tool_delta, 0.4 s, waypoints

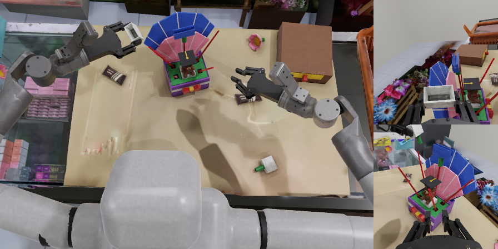R 134 819 407, -81 22 54, 52 -16 84, 19. L -153 761 503, 85 13 51, 48 20 -85, 45. Camera 1040, -1 95 31, 100 1 0

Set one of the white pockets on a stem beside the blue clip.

R500500500500500500501 L500514502503500467487
